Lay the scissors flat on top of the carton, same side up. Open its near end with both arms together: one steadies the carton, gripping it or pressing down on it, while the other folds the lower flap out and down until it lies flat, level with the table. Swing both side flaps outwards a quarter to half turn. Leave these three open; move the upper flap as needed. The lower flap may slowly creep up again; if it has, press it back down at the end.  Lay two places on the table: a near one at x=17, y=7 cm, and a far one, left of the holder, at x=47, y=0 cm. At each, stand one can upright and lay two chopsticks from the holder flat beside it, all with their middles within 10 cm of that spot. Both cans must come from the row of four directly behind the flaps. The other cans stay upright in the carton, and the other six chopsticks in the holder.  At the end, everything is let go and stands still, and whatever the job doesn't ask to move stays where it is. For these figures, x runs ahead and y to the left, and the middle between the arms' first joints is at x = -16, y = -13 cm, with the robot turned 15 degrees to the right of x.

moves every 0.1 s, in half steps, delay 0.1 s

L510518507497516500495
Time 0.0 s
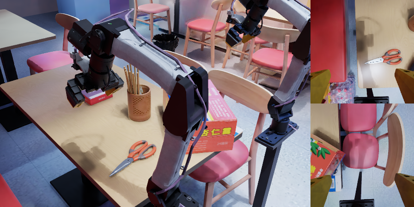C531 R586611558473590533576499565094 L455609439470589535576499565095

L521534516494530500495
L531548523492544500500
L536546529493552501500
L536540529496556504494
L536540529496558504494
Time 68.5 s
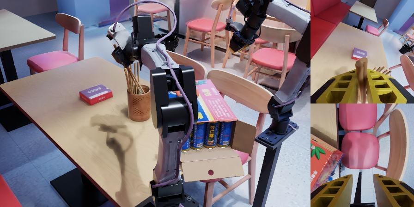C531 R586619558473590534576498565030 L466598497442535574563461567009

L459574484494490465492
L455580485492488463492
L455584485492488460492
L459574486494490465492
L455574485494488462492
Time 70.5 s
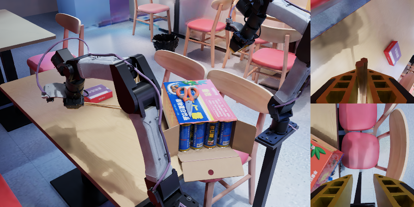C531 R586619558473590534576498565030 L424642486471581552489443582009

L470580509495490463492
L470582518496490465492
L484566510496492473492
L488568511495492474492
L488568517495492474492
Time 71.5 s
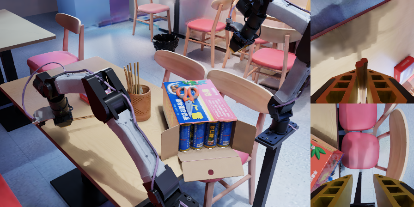C531 R586619558473590534576498565030 L413666493490587548466452581009

L503554494497498491492
L506558492496498493492
L507558490495498491492
L507554490496498493492
L507546490496498493492
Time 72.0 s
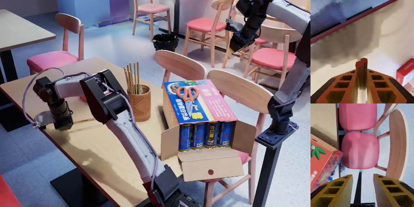C531 R586619558473590534576498565030 L412671494490587548465452580009

L509546489496498493492
L507544490496498493492
L509548489495498491492
L509550489495498491492
L510546487495498491492
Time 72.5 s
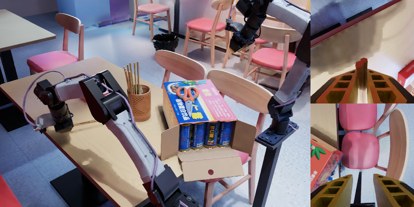C531 R586619558473590534576498565030 L412674494490587549465451580009

L512542486495498491492
L510536487495500491492
L510532487495500491492
L510532487495498491492
L510530487495498491492
L510530487495498491492
L510530487495498491492
L510530487495500491492
L510530487495500491492
L510530487495498491492
L509530486493498493492
L509530486493498493492
L509530486493498493492
L509530486493498493492
L509530486493498493492
L510528487494498494492
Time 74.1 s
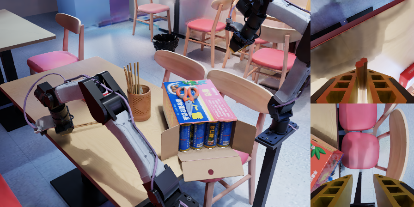C531 R586619558473590534576498565030 L412676494490587549464451580009

L509524489494500494492
L504514493
L500504497
hold
hold
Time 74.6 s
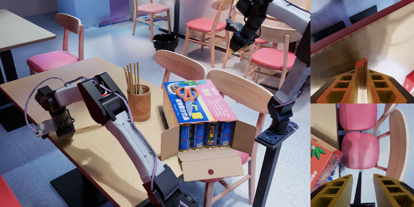C531 R586619558473590534576498565030 L413679493493588547463454581009

hold
hold
hold
L497496500
L497496500
L496496501
